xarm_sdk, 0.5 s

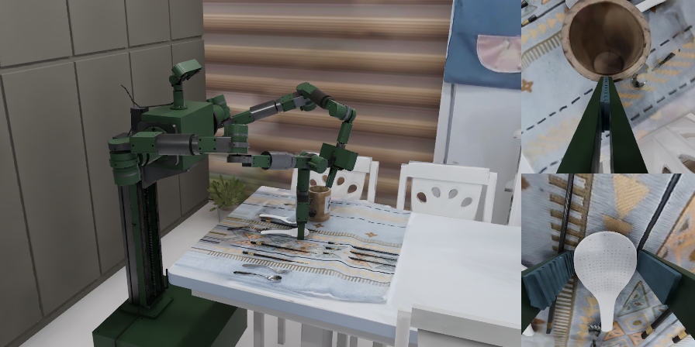R 509 -53 13, -3 1 -100, 29 -96 -2, 71. L 561 161 129, -18 -30 -94, -85 53 -1, 0. Camera 951 -1674 851, -33 88 -34, 94 35 0
right.set_servo_cartesian([508.7, -53.0, 13.0, -178.9, 1.4, 17.1])
right.set_gripper_position(698)
left.set_servo_cartesian([561.4, 161.3, 128.9, -179.4, -20.6, -122.2])
left.set_gripper_position(0)

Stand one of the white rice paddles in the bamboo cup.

right.set_servo_cartesian([506.5, -52.8, 32.2, -177.8, -0.6, 18.2])
right.set_gripper_position(496)
left.set_servo_cartesian([561.3, 161.3, 128.9, -179.5, -20.5, -122.2])
